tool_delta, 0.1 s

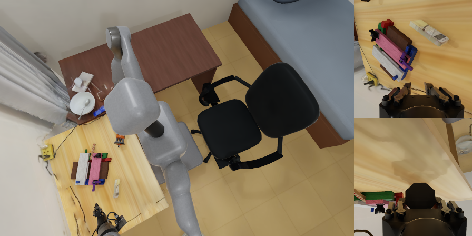R -383 1160 249, -6 43 -90, 100 -1 -8, 52. L -440 1057 -174, -56 74 37, 34 61 -71, 27. Camera 1188, 0 95 31, 100 0 0

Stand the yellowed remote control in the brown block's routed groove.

R515499506500499499459 L500500500500500500499
